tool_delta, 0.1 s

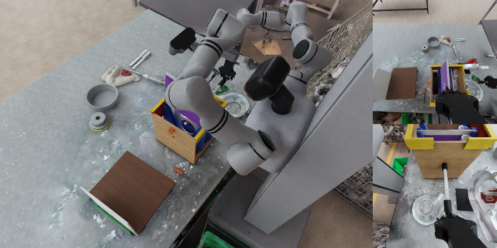R 197 948 906, -15 97 -21, -81 0 59, 5. L 7 681 611, -27 94 20, 60 0 80, 4. Camera 1090, 0 83 56, 100 0 0

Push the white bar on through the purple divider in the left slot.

R500500500500500500501 L501499508500496499496
